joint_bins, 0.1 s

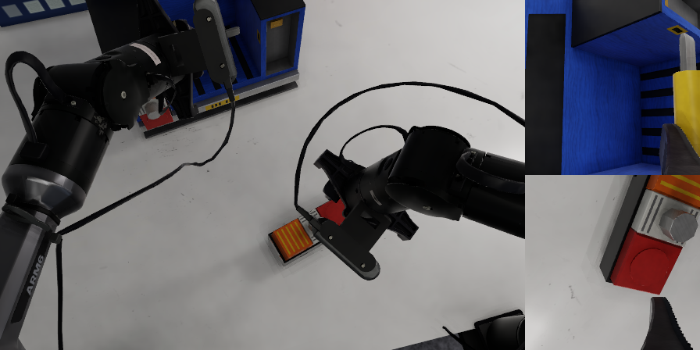R joints 45 86 -63 -6 59 -79, 234 -87 136, 21 9 -97, 78 59 22, 37. L joints -23 99 -87 -15 30 82, 455 66 249, 67 -43 -61, -70 -8 -71, 16. Camera 91 66 683, 36 -9 -93, -24 -97 0

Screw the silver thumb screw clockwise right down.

128 135 122 130 132 115 93 128 128 128 128 128 128 0
